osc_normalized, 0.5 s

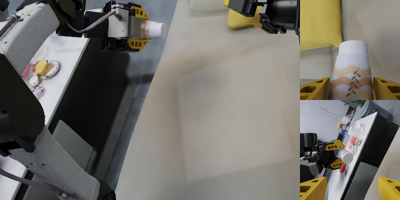R 415 -16 233, 31 95 -10, 38 -22 -90, 57. L 405 205 211, 44 -60 -67, -81 5 -58, 47. Camera -121 -204 714, 48 48 -73, 26 -88 -40

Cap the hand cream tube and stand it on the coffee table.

[-0.001, -0.002, -0.003, 0.000, 0.000, 0.000, -0.23, -0.134, 0.341, 0.059, 0.229, 0.133, 0.252, 0.93]
